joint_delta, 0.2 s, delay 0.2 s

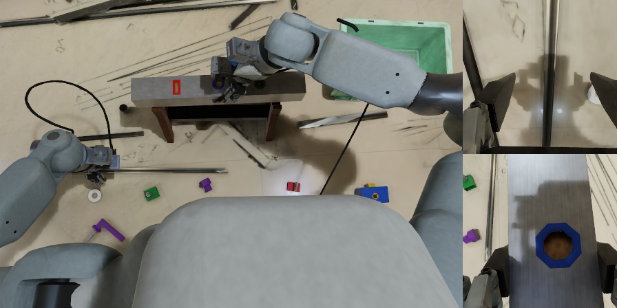R joints 1 56 -55 94 31 -42 -42, 418 57 287, -3 50 -86, 100 2 -2, 59. L joints 75 -26 -2 -96 23 18 54, 246 410 85, 1 0 -100, -100 -1 -1, 70. Camera 101 26 1196, 16 0 -99, -2 -100 0

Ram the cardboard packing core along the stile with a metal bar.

R529513463493549502544459 L494498506501508500508499
